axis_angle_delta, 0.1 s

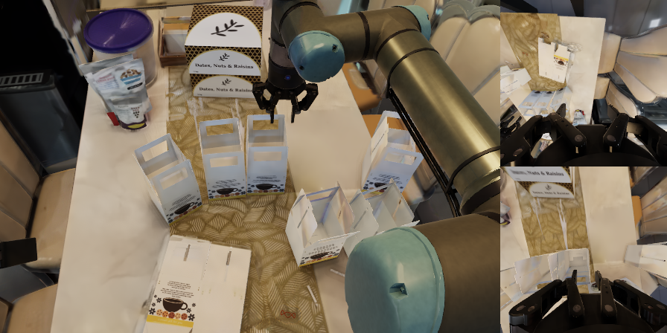R 716 -115 259, 0 0 -100, -19 -98 0, 42. L 376 343 436, 48 -1 -88, 1 100 -1, 88. Camera 130 50 902, 58 -9 -81, -15 -99 0

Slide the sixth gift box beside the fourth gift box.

right position: -0.8 -7.5 0.3; rotation: 0.00 -0.12 -0.99 2.7; gripper: 4.2
